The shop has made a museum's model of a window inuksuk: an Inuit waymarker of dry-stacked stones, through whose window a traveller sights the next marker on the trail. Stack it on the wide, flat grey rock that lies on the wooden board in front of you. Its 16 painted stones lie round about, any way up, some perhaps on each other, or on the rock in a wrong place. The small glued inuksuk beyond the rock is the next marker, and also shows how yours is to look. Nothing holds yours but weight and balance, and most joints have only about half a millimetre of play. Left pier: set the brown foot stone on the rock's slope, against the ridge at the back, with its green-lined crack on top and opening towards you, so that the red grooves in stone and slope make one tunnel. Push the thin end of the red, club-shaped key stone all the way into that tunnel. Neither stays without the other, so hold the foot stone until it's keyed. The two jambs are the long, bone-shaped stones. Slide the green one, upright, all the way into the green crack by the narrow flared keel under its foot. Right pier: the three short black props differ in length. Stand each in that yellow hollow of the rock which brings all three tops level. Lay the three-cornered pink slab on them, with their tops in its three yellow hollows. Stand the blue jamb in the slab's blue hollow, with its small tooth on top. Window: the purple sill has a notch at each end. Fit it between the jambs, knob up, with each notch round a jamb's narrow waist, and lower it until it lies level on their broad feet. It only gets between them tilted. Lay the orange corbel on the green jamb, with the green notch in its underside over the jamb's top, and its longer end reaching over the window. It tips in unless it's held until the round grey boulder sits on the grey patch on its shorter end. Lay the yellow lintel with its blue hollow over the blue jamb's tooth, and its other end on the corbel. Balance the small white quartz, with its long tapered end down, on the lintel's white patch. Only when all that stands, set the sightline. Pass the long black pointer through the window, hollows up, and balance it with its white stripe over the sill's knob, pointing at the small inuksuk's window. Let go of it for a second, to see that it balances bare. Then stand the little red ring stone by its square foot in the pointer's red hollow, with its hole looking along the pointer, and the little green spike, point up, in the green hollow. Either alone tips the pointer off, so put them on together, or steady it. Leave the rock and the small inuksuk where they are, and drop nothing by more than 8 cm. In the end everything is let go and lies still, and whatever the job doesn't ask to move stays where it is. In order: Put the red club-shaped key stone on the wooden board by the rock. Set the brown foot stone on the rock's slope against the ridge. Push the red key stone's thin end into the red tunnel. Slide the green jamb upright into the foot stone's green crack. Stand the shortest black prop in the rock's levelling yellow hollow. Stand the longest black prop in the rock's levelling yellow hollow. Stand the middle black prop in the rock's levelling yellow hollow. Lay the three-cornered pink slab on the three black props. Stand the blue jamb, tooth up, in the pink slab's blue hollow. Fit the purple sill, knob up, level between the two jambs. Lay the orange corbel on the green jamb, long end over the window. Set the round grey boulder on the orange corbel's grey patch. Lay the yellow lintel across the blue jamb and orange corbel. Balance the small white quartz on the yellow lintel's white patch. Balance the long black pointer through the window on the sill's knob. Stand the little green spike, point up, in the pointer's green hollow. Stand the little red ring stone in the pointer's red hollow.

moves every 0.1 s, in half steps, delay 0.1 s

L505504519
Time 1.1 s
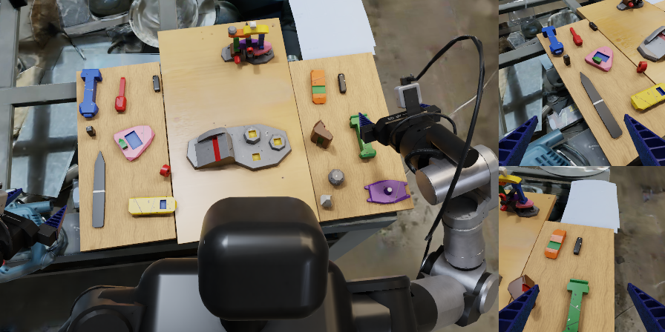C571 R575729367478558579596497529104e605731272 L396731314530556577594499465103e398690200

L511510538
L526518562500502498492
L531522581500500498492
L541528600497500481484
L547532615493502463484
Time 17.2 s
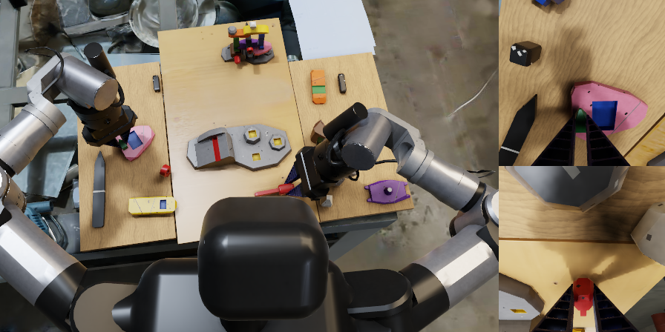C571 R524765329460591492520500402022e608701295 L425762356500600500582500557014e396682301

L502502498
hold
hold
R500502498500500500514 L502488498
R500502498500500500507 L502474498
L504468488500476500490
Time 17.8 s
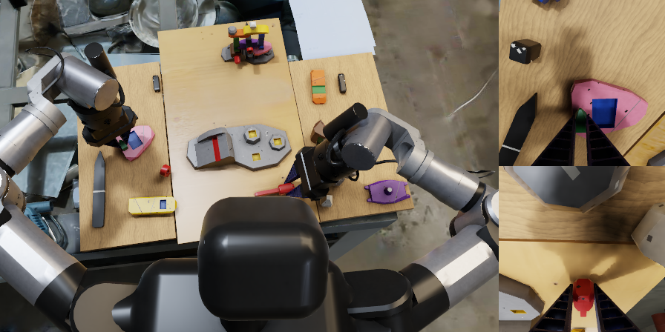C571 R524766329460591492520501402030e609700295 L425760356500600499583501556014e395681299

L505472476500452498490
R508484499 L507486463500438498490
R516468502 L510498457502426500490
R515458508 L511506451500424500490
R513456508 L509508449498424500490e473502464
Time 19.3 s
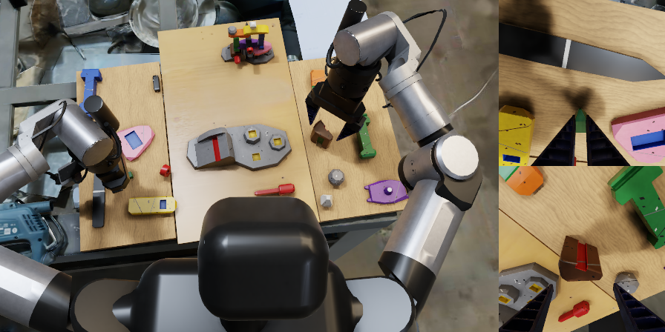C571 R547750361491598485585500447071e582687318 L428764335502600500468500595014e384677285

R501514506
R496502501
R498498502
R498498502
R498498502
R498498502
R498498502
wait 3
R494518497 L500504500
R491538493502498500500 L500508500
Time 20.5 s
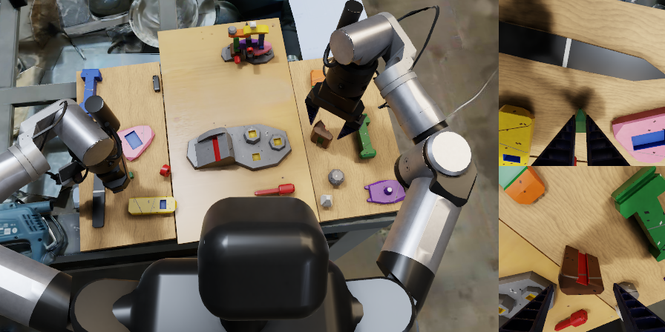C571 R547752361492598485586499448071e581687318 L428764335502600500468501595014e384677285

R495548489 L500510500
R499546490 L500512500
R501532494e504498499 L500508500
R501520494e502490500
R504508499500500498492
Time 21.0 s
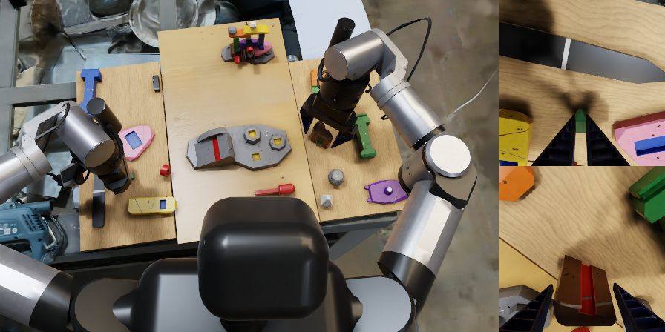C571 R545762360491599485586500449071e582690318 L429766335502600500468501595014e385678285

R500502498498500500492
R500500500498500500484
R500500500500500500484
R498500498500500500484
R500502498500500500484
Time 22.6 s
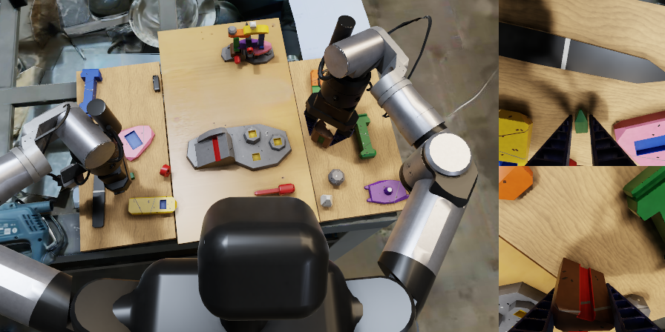C571 R545758359492599485585499447054e583687317 L429766335502600501469500595021e384678285

R436446463507512507490 L498480500
R418446450509518507490e528462484 L498462500
R407450441509516509490e522462487 L522448499497490481500
R408458437509516507490 L544446492491478462500
R406468435509518509490 L556450492485464449500
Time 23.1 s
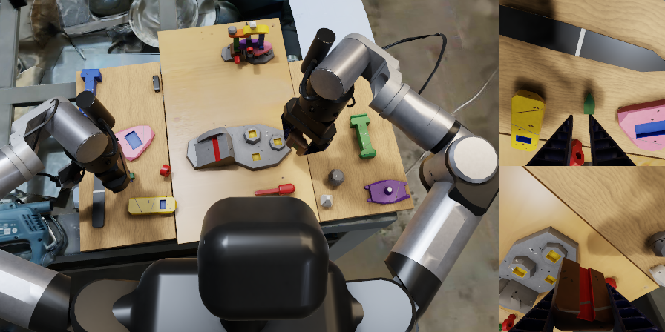C571 R526746348484598493575508435054e588681314 L432759333512599497463507593021e384676283

R402470434511518512490 L569456485478458440500
R402480434509518511490 L571460485472460440540
R398486434509518511490 L569462483466462441540
R406494437509516511490 L569462483462464442540
R414502438507514509490e459512521 L569462483458468442522
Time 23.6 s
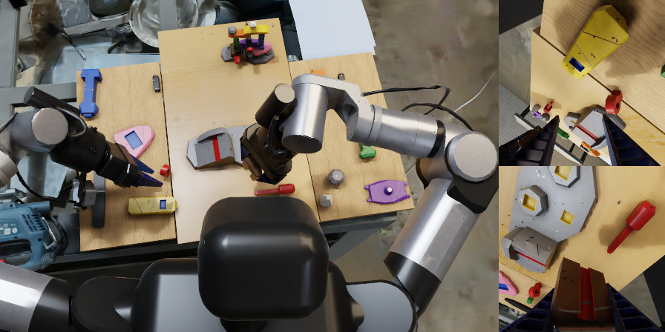C571 R500741331474596505559520421054e585677316 L452746328565575487450554568059e381677277

R434506451505512507490e461516519 L571464484456474441510e495554503
R447506460503508508490 L569466481451476443500e495566503
R463506477503506506490 L561470482458484454500
R472508480502504502490 L551480485468492465500
R487504490 L542488492483496479500
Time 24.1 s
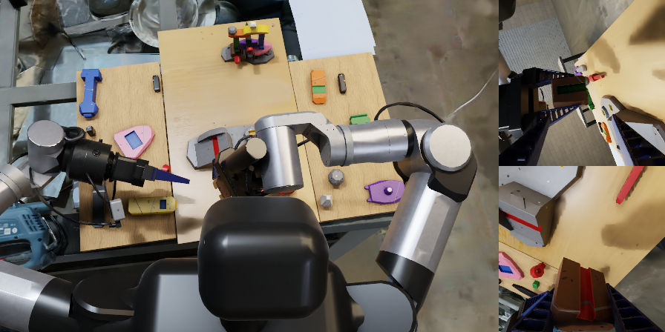C571 R485742321469594511549526417054e577679319 L470737324594529483477593529075e380689277

R497500495 L535500493491498491500
L521498495497500495500e501528494
L506498497e499522492
L502494502
hold
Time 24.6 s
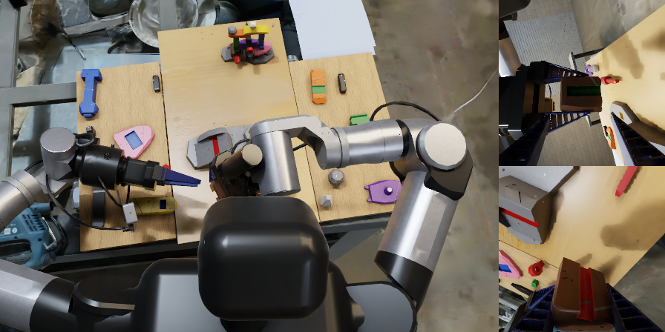C571 R484743320469594511549526417054e575679320 L476736322596521483483596522075e380695278

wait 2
L519504497
L535510495
L542508490
L540506491e506530501
L529504494e505532497
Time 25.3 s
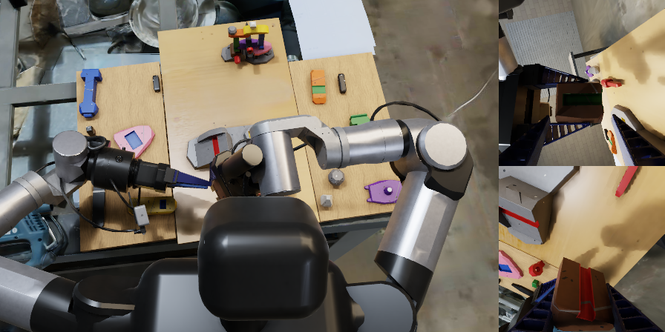C571 R484743320469594511548526416054e575679320 L482738321596522483482596522075e381698279

L519500497
L508498499500498498492
L504498499500500498492
L500500500500500500484
L500500500500500500484
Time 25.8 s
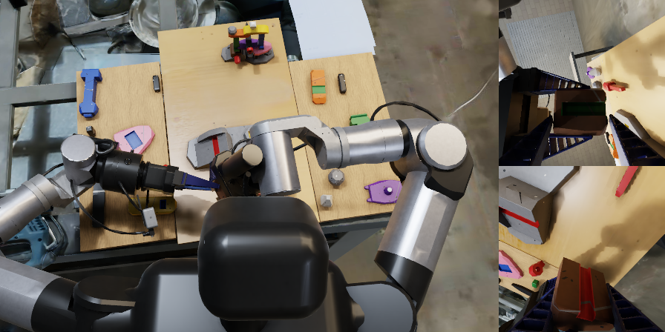C571 R484742320469594511548526416054e575679320 L486739321596521484483596522065e382702279

L500498500500500500484
L500500502500500500484
L500500502502500500492
L500500500502500500492
L500500500500500500492
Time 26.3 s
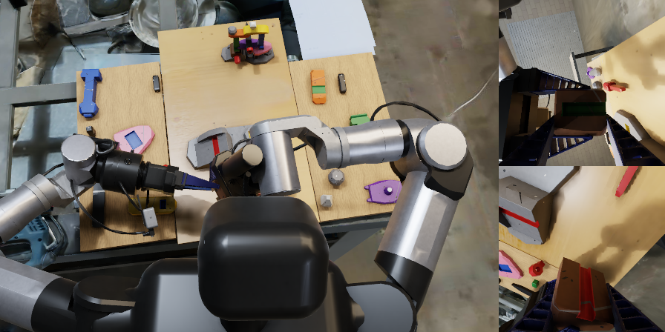C571 R484742321469594511548526416054e575679320 L486739321596520483483596522060e382702279

hold
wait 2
R500500500500500500515
R500500500500500500515
R500500500500500500510
hold
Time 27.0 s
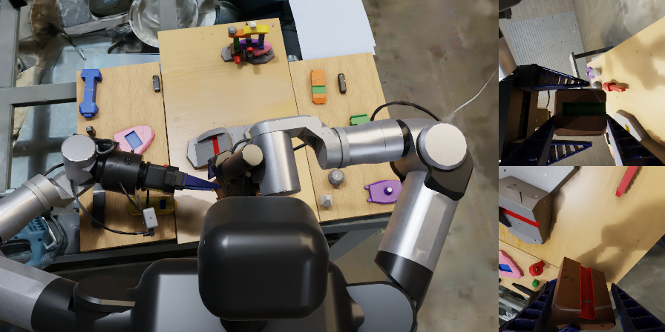C571 R484742321469594511548526417067e576678320 L486739321596520483483596522060e382702279

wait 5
R508474497
R517448494
R519436495
R521438493
R544474504495508495492 L499496496514504500490
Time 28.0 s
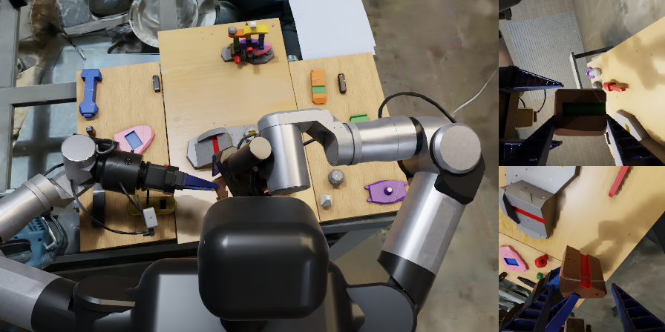C571 R488732319469594511548526416067e579675318 L486739321596520483483596522060e382702278

R567508515489518492492 L499492492528508500490e497508490
R590544522484526486484 L498490486546516500490e497508490
R604564524482530481484e553536479 L500486482563522499490
R608572523480532481485e550540477 L500486484571524500490
R602570524482534483492 L498488486575526500490
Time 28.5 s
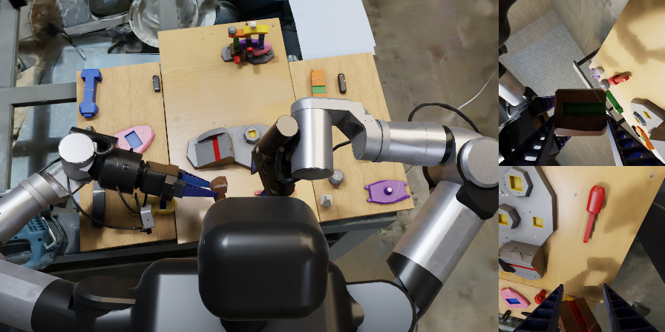C571 R508739324481598505532511406045e590676313 L485737318594528481489578561060e381702277

R580562519486526484500 L497490490575530498490
R561552512489518488500 L499490494575530498490
R535542507495510493500 L500490498573532498490
R518538502497506495500 L500490498573534498490
R504520499 L500492502573534496490
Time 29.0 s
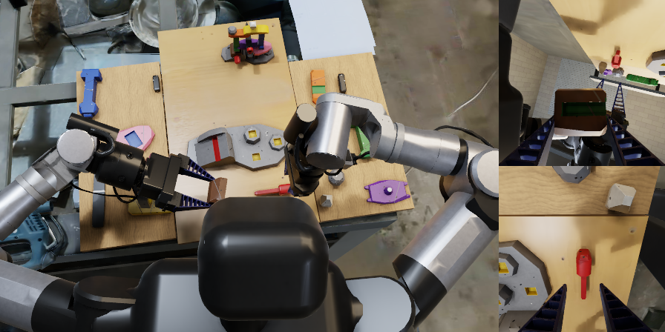C571 R524752329491600500515501401040e597681309 L484735317589542480513519597060e382702278

R502508498 L499492504573534498490
L501494508573536498490
L501496510573538498490e512524514
L500498514571538498490e514526516
L500498514571540498490
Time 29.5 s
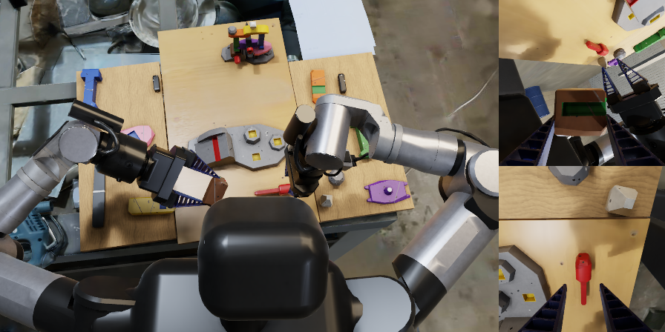C571 R525754329492600499515500401040e597682309 L484734319583554484545454577060e384705281

L500500518571542500490
L499500522568542501490
L500502528568542501490
L500504530568544501490
L500506532566546503490
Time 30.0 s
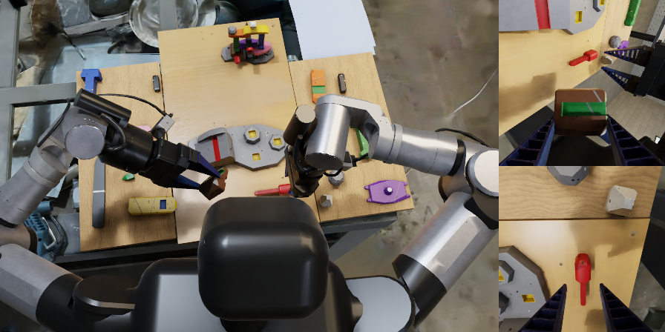C571 R525754328492600499515500401040e597682309 L483735324577563491564424510060e387708286

L499508534566546505490
L499508538566546505490
L499510540564546507490
L498512542563548509490
L498514544563550509490e522516519
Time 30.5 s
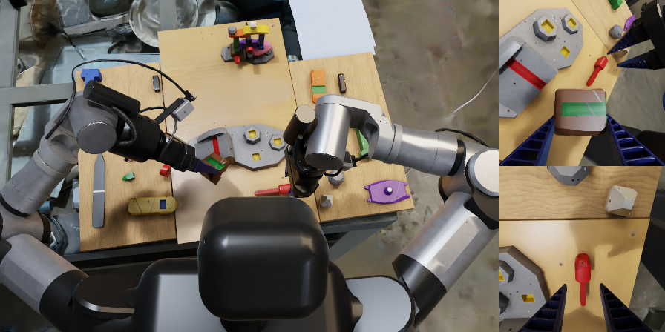C571 R525754328492600499515500401040e597682309 L482739334571571500555445437060e392709292

L497516548561548510490e524516519
L499516550559548512490
L500520544547540511490
L501526536537530509490
L501530524522516505490
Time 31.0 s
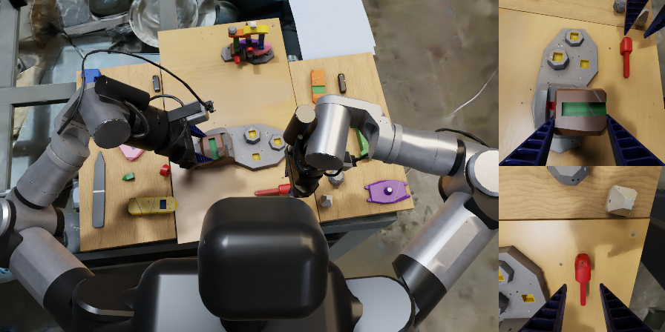C571 R525754328492600499515500401040e597682309 L480745348564576511520497402060e397712296

L503532510508508501490
L502522502
L502508500
hold
hold
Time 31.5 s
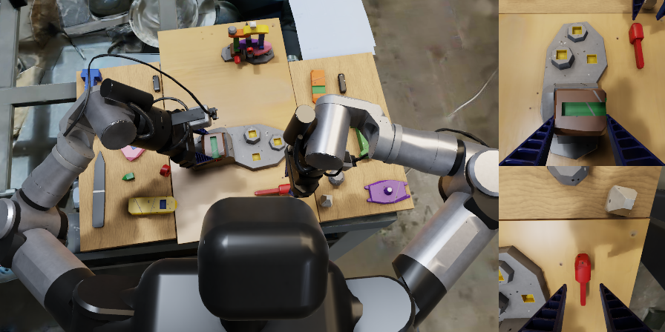C571 R525754328492600499515500401040e596683309 L480748349564576511517500401060e397714296

R498520500 L502506502
R496542499 L503510505500498502490
R495548495 L503514505
R497544495 L503510505
R496530497 L503508505
R498518498 L503506505
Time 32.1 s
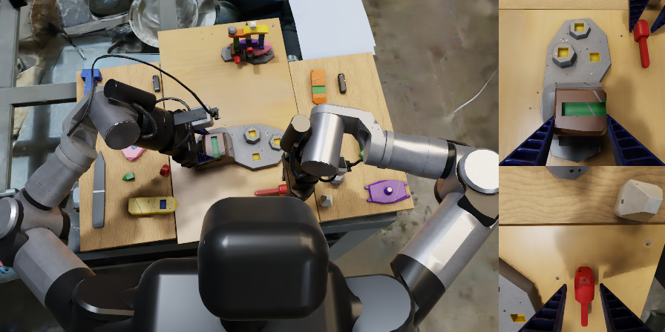C571 R524764329492600499515500401040e596687310 L481751350563577512517500402060e398715296

R498508500500502502492 L502504502
R500502498500502500492
R500500500500502500484
R500498500500500500484
R498498500500500500484
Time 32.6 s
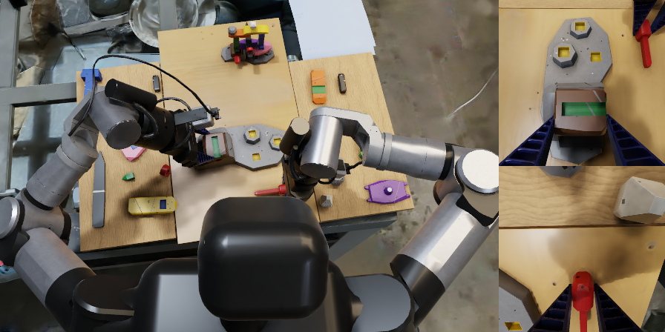C571 R524765328492600499514500401024e596688310 L481751350563577511517500402060e398715296

R500498500500500500486
R500498500500500500492
R500498502500500500492
R500498502500500500492
hold
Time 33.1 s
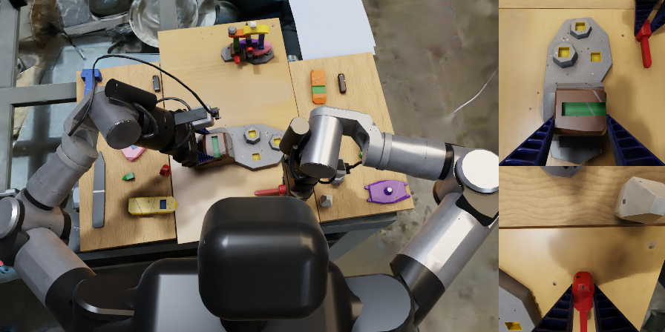C571 R524765328492600499514500401022e596688310 L481751350563577511517500402060e398715296

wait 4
R500486500
R500474500
R482468500498518512490
R467468493493538523490
R455478490485552532490
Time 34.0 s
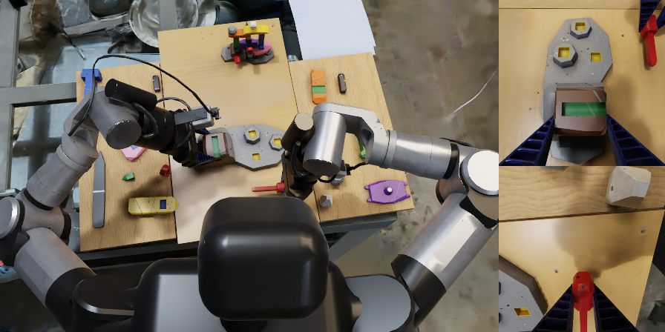C571 R521760328486599497504498400022e597687308 L481751350563577511517500402060e398715296

R445486488481560538490
R446492484474562539490
R446494482471560538490
R446494484465558538490e527542467
R444492484463556537490e522546469
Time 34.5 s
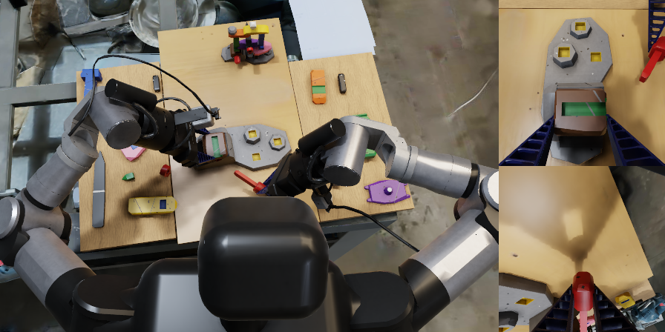C571 R507757325451587494456469416022e606691300 L481751350563577511517500402060e398715296

R444492484456552538490
R446494482454548538490
R447494489451546536490
R446494484447542535490
R457500492454532528490
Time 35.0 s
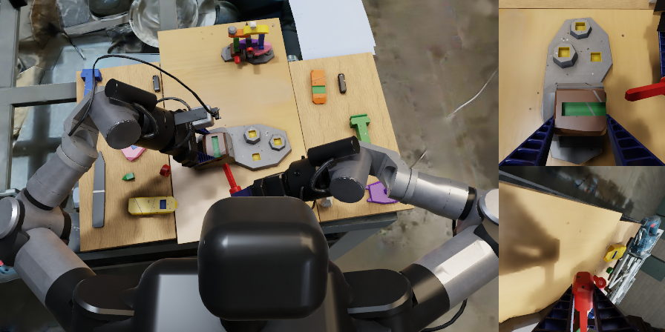C571 R491754321421561492445425464022e609702294 L481751350563577511517500402060e398715296

R466506495465522521490
R479512509478514513490
R488520514489508509490
R496514514495504503490
R499504504
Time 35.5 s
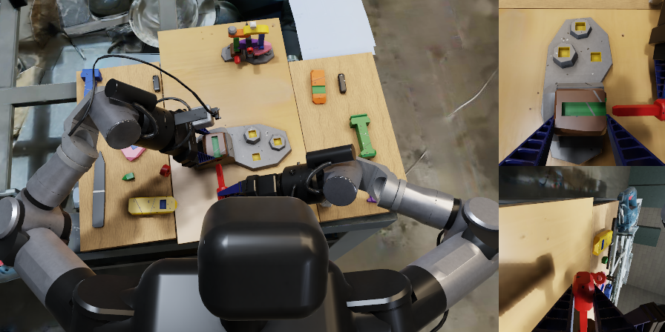C571 R485757322412547492454412491022e607712292 L481751350563577511517500402060e398715296

hold
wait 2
R499498506
R499498508
R499498510
R499498510
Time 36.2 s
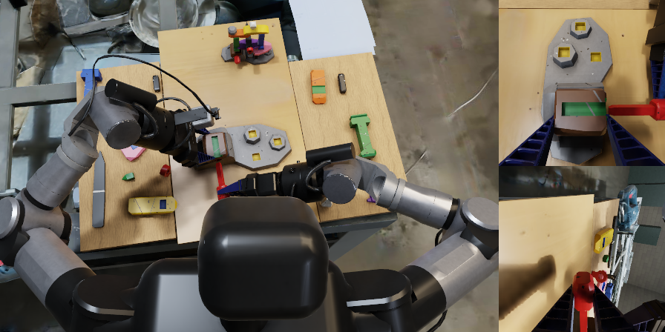C571 R484757323412547492454412492022e606713293 L481751350563577511517500402060e398715296

R499498510
R499498508
R499500506
R499500506
R499500506
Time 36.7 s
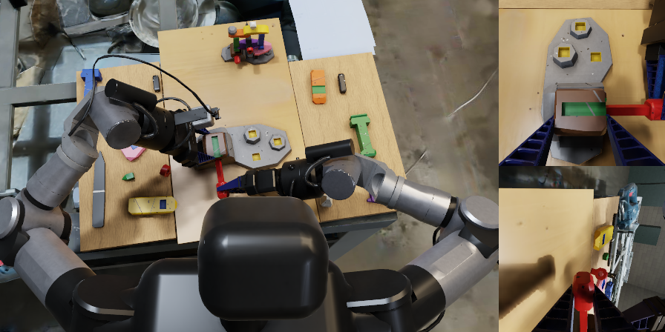C571 R484757325412547492454412492022e605713293 L481751350563577511517500402060e398715296

R499498508
R499498506
R499500506
R499500504
hold
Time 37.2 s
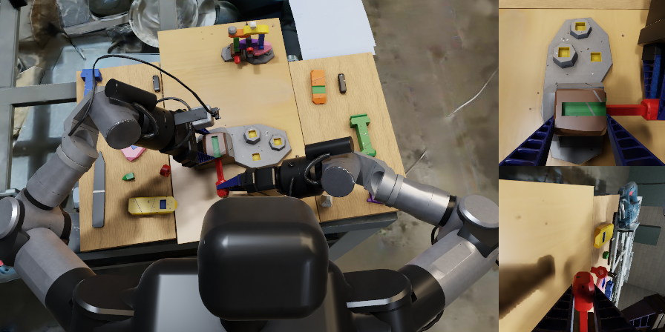C571 R484757326412547492454412492022e605713294 L481751350563577511517500402060e398715296

hold
hold
R498500514
R497500524
R496500530
R496500530
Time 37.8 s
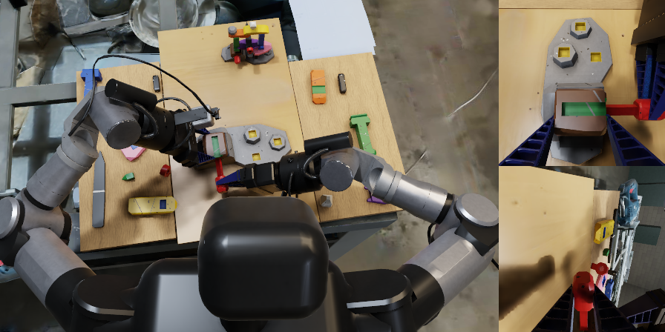C571 R483757329412547492454412492022e603714295 L481751350563577511517500402060e398715296

R496500530
R496500530
R496500530
R496500530
R497500524
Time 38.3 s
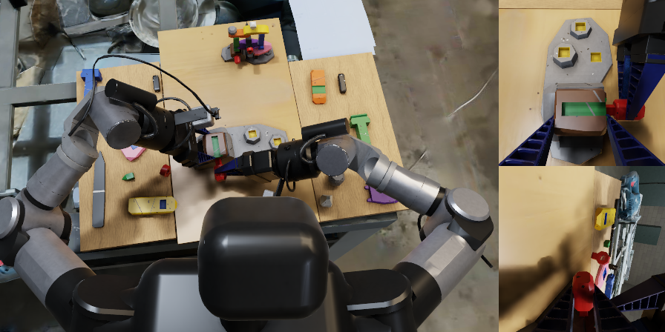C571 R482757336412547492454412492022e600715298 L481751350563577512517500402060e398715296

R498500516
R498500512
R498500512
R499500510
R499500506
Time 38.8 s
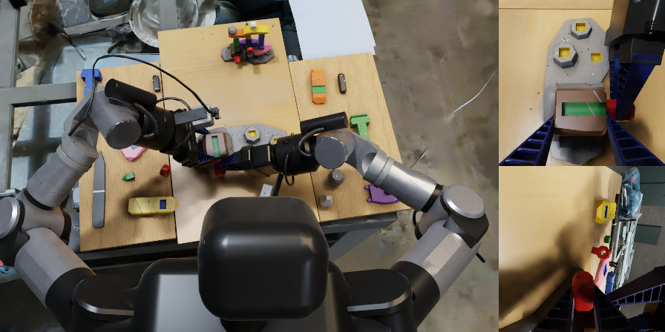C571 R482757339412547492454412492022e598716300 L481751351563577512517501402060e398715296

R499500506
R499500504
R499500504
R499500504
R499500504
R499500504
R499500504
R499500504
R499500504
R499500504
R499500504
R500500502500500500514 L500500500500500500514
R500500500500500500512 L500500498500500500507
R500500500500500500508
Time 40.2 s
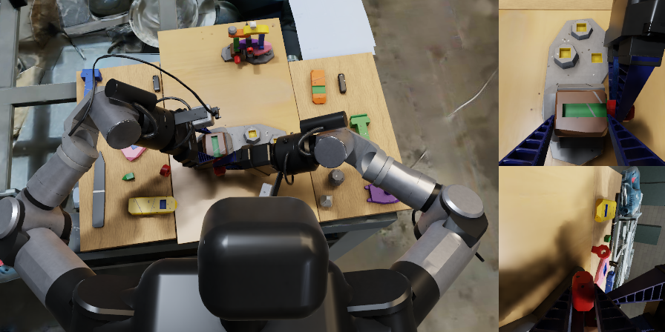C571 R482757339412547492454412492029e598716300 L481751351563577512518501402066e398715296

hold
R514494500 L482480496
R528486502 L465460493
R536484503 L441464500495484507492
R534486503 L431478505488472513492
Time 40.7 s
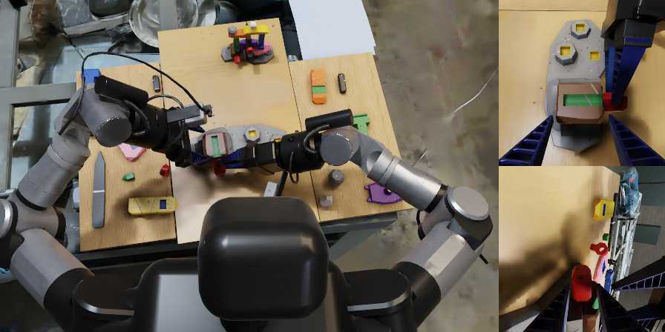C571 R486754340412547492454412492033e601713298 L475746350561578513523498403064e395711294

R546474504519494497500 L412492510480456515484
R557464508536488491500 L395498516475440519484
R563456511552480487500 L386504519477434521484
R565456511567472483500 L389504517479434519486
R565462513569470479500 L389506515483432518491
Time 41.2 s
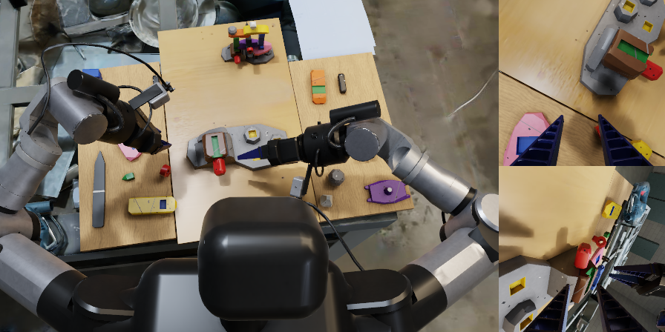C571 R500744343417556499451427452033e608705294 L448746354538590522570487430037e388702290

R563466513567468479500 L389506517487430518500
R565472513564464476500 L389508515490430517500
R565476513562464474500 L389508515492430513500
R565480513562462472500 L389508513496430512500
R565484513561460470500 L391510511500432512500
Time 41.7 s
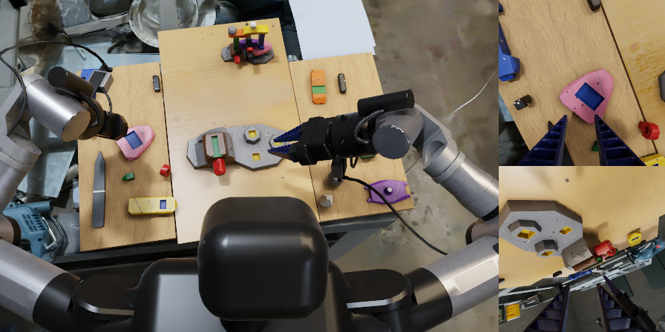C571 R517737346430570512466483407033e614695288 L420748359508595531599495490034e384696286

R565488515557460469500e510484483 L416512509503448510500
R565492513553458467500e510486483 L437514505501460508500
R565496513551456465500 L461518507499476504500
R567500515550454462500 L479520507500488502500e498494498
R567506513546454460500 L494514503e498492498
